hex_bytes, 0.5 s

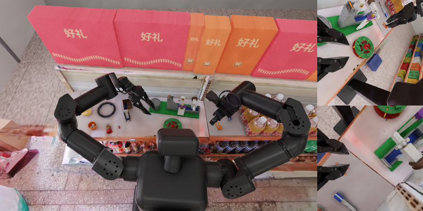R 353 1024 516, -5 100 8, 78 -2 63, 27. L -38 958 555, 61 73 -32, -62 18 -76, 32. Camera 1088, 1 85 53, 100 -1 0

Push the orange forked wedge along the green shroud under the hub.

5649368957EE6E6C1BBF2800800800800800800AE7
